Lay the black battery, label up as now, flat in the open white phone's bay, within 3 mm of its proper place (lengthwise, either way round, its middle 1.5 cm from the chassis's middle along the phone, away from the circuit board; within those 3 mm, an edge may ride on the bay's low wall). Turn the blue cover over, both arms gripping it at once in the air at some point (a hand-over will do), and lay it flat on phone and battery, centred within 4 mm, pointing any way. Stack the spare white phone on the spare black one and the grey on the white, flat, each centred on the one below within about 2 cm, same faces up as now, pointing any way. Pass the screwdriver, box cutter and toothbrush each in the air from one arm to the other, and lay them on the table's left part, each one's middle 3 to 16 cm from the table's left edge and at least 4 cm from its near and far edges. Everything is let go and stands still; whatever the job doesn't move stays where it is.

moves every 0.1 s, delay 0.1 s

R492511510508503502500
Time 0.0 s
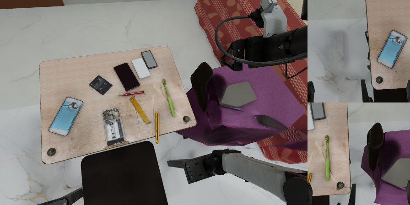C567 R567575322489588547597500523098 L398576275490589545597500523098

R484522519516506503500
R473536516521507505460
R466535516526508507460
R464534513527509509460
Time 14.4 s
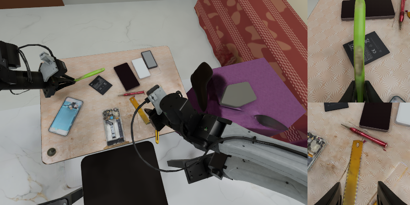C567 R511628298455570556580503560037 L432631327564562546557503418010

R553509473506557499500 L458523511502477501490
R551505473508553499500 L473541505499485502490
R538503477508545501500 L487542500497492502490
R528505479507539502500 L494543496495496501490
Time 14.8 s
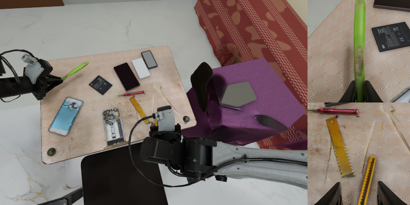C567 R519632286485570569598502520037 L424637328556561556570501428010

R520517485505528501500 L494527497496497502490
R514526490504519501500 L493512500498498504490
R512524497504509498500 L493507501500498504490
R509519501504501495500 L493507501500497504490
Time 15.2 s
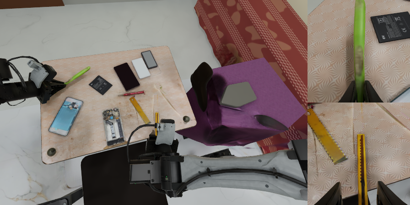C567 R520639280497570571600505499037 L424641326557562554570498429010

R507510501502498496500 L492506503501497504490
R504504499501497497500 L492506503501497504490
R505501500501498496500 L493506503501498504490
R508501500501498494500 L492506503501498504490
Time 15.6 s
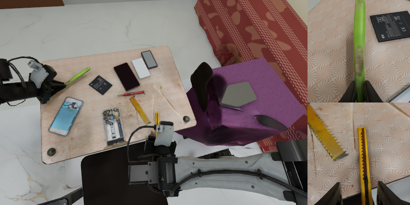C567 R519642280496571571600508497037 L424641326557562554570498429010

R509500500502498493500 L493506503501498504490
R509500501502498493500 L493506503501497504490
R509500501502498493500 L493506503501497504490
R509500501502498493500 L493506502501498504491
R509500501502498493500 L493506503501498504491
R509500501502498493500 L493506503501498504490
R509499501502498493500 L493506503501498504490
R509499501502498493500 L493506503501498504490
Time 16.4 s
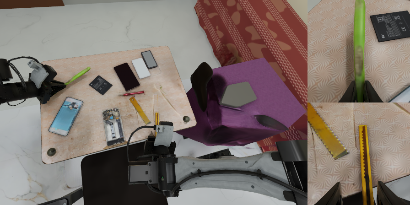C567 R519642280497571570600507497037 L424641326557562554570498429010

R508499501502498494500 L493506503501498504490
R506499501502498495500 L493505502501498504490
R506499501502498496500 L495505502501498503490
R506499501502498496500 L496504501
